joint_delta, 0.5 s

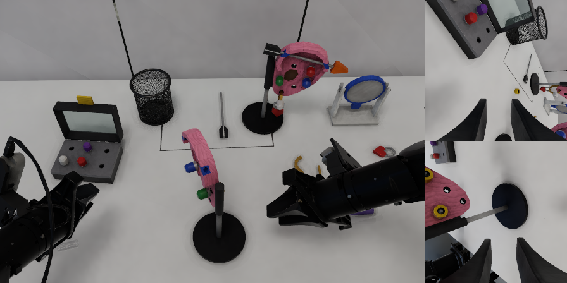R joints 10 100 -40 72 50 -41, 265 -100 107, 8 75 -66, -8 -66 -75, 24. L joints -12 80 -11 11 -32 -75, 292 210 114, 78 -30 -54, 35 -51 79, 24. Camera 2 0 623, 62 0 -78, -1 -100 -1

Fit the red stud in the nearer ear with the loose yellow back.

R528592377486468306499 L579545442528562762499
